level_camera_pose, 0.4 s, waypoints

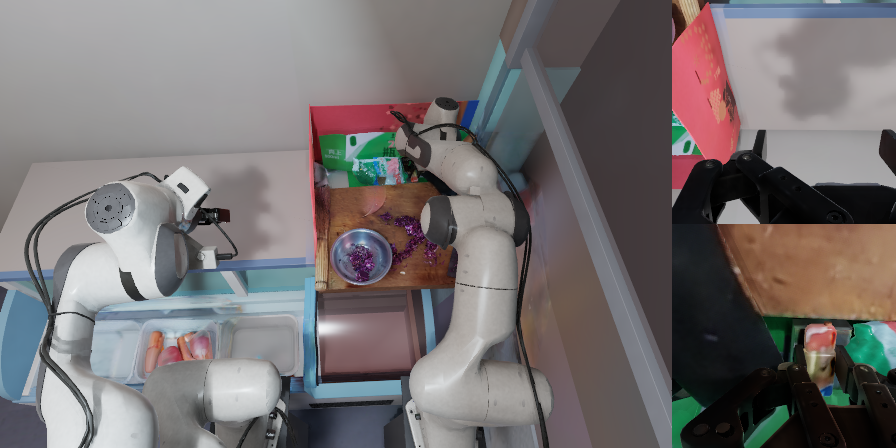R 258 1128 871, -12 99 2, -98 -12 -13, 28. L -313 731 448, 0 88 48, -100 2 -3, 87. Camera 1136, -2 86 51, 100 2 0
R565782468488599502402488487028 L422683362500588548400502497087

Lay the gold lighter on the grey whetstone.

R564780469487599502401487489000
